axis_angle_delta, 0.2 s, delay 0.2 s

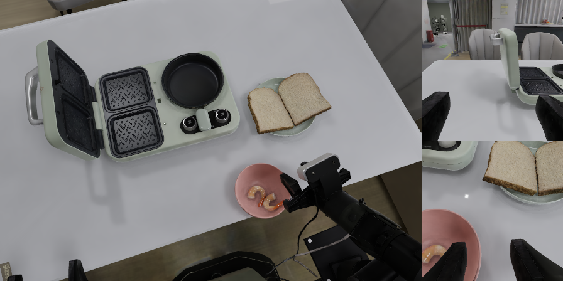R 243 -233 97, 71 16 -69, 19 -98 -3, 40. L 184 284 193, 100 -5 -4, -5 -100 -2, 83. Camera 139 1 760, 33 -10 -94, -28 -96 0

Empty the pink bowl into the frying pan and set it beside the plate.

right position: 1.9 1.4 -2.5; rotation: 0.57 -0.30 0.76 7.3; gripper: 4.0
